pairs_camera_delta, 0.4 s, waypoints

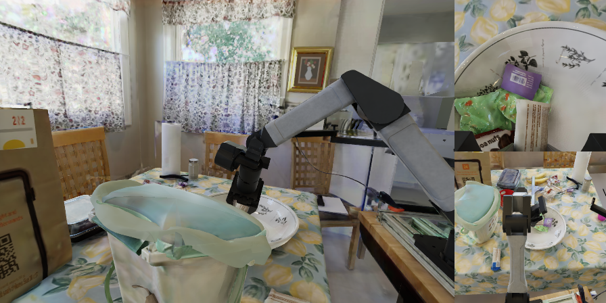R 37 187 670, -6 66 75, 95 27 -17, 39. Camera 405, 5 -97 -22

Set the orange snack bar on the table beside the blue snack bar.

position x=+48 y=-48 z=-74 rotation rx=+4.1 ry=-23.3 rz=-7.6 grip=-2
